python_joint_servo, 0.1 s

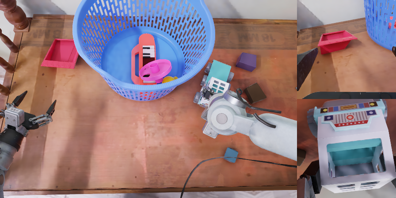R joints -111 -30 68 130 -30 -12 -66, 464 -295 101, 57 -23 -79, 43 90 5, 72. L joints 98 -62 -73 -135 -37 35 27, 419 323 169, 93 -27 -26, -29 -96 -4, 101. Camera 144 2 865, 35 -5 -93, -1 -100 5
right.servo_j([-1.930, -0.524, 1.179, 2.271, -0.516, -0.218, -1.151])
right.gripper.move(0.072)
left.servo_j([1.715, -1.086, -1.270, -2.361, -0.649, 0.607, 0.476])
left.gripper.move(0.101)

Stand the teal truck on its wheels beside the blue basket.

right.servo_j([-1.924, -0.531, 1.156, 2.274, -0.506, -0.220, -1.146])
right.gripper.move(0.030)
